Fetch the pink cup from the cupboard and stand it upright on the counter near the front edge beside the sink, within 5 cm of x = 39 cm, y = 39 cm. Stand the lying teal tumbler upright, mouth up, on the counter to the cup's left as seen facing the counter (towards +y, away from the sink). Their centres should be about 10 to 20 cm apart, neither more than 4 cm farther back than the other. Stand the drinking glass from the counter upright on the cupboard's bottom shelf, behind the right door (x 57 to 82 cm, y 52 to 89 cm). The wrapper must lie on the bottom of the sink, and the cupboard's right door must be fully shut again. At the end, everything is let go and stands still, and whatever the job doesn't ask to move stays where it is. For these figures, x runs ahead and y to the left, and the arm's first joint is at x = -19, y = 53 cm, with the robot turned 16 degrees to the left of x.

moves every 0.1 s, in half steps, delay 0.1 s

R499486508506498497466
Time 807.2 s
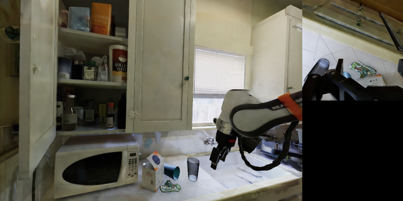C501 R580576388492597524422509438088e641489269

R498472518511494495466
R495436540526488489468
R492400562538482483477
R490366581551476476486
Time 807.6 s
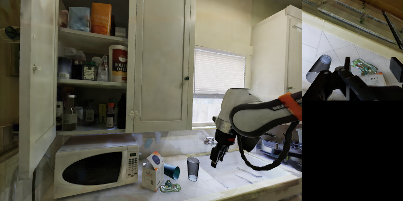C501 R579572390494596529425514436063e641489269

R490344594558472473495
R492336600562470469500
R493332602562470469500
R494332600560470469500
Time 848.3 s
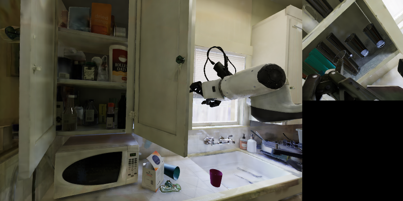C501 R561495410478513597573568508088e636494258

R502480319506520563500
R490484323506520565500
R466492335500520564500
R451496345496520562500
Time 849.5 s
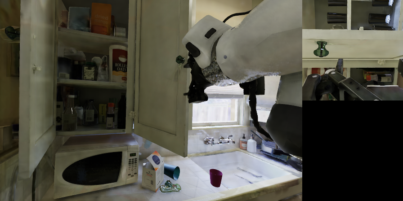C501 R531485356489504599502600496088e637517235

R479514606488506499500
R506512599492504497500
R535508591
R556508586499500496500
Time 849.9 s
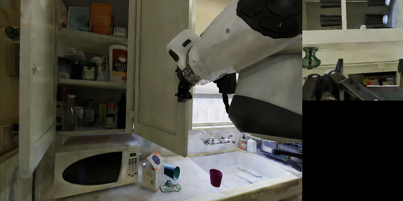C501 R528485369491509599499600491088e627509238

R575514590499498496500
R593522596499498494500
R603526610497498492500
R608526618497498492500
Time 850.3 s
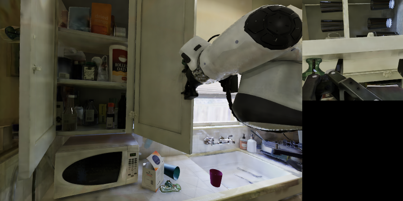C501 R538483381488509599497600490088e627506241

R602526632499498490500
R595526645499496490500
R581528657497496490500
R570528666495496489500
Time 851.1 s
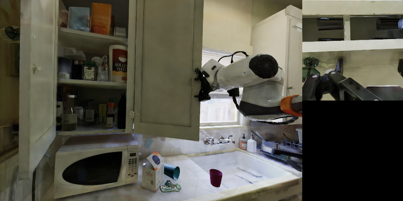C501 R562485419483508598500600492088e607494257

R508514691497494496500
R503510688496494500500e452454693
R499506671496492500500e498458677
R495504657498490498500
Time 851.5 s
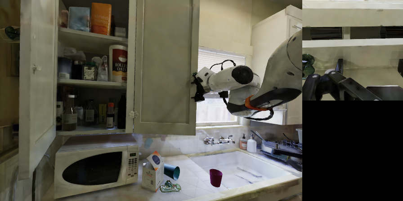C501 R565486444481509598501600491088e591487281

R497502637498490498500
R499500623500490498500
R499498603500492498500
R499496587500492500500
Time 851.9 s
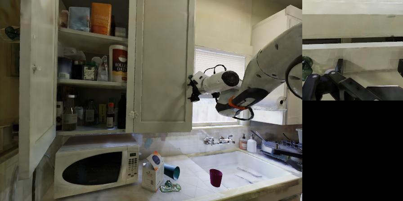C501 R565487462478510597502599490088e593484299

R500498568500494500500
R501498557
R502500547
R503502539
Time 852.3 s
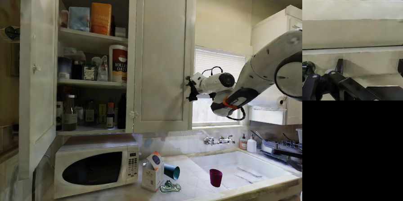C501 R565486470476510596501600490088e597483309

R504504529
R505506521e524496517
R506508517e521496513
R502512514
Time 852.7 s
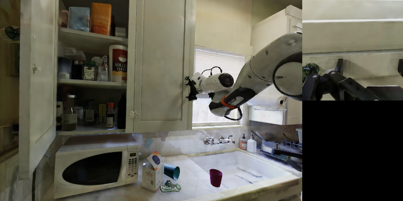C501 R565484473475508596501600492088e599482311

R502522512495502495500
R503520510495500495500
R501514506
R501508504e501500504
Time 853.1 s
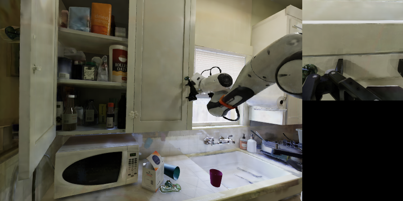C501 R565486474475510596502600490088e600482312

R502506502e498502502
R502506502
R500506502
R500506502
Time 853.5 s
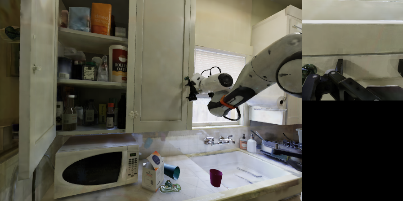C501 R565486474475510596503599490088e601482312

R500506502
R500506502
R500506502
R500506502
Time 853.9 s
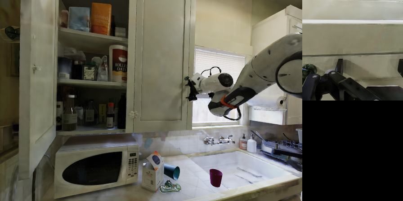C501 R565486474475510596503599490088e601482313

R500506502
R503504494500502502477
R506504485500502502477
R511502459498502500479
R518510438496504500489
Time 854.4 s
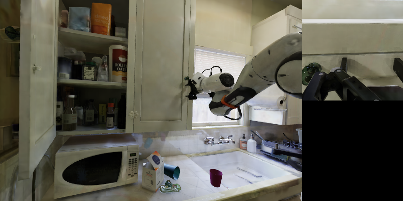C501 R565484473474509596503600492072e601482312

R522522418492504503500
R528522407491508505500
R526560404482512514500
R524594408473516521500
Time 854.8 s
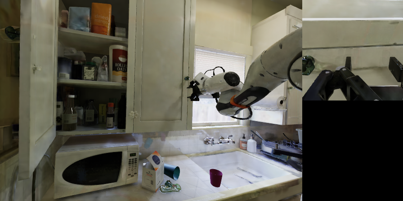C501 R567489465473514595502599486065e602481305

R518634422464518528500e526498421
R516656434458520531500e544494441
R513672445455518535500
R510678455453516534500
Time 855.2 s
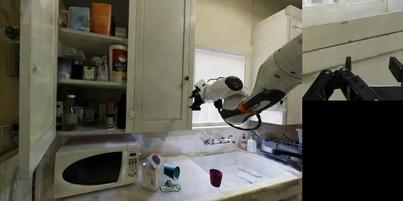C501 R568509456478529593489594469065e605480297

R510678467455512537500
R507674475455510539500
R506674485457506539500
R503674490459504539500
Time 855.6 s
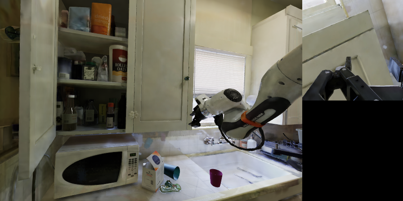C501 R568538451477547585474581448065e612479301

R496672498461502539500
R490670503463502540500
R484666512465502536500
R481666520468502532500
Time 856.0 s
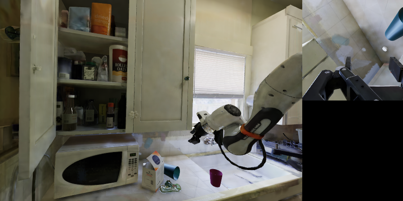C501 R568567450470561574461563432065e616481316

R476658533472504529500
R470654549475506525500
R469638557481506522500
R468626561486506518500
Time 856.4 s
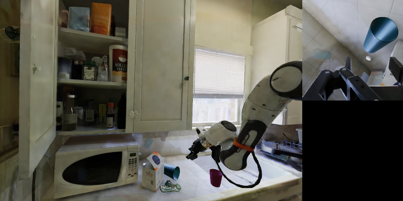C501 R565594451465570562453544424065e616487336

R474602559490506515500
R479582556493504511500
R486552549497504510500
R491528541501504508500
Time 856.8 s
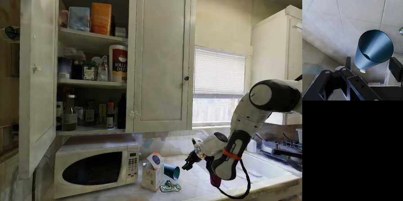C501 R561614456463574556449534421065e615497352

R494504532503504506500
R495488524505504507500
R498478520505502505500
R500476516505502505500
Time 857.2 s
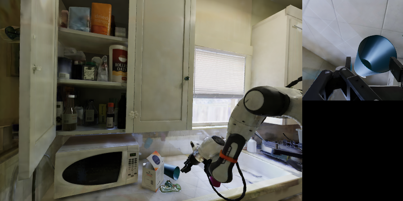C501 R560619459462574555448532421065e615501357

R502476514505502505500
R502478512505502505500
R505482511
R507488507
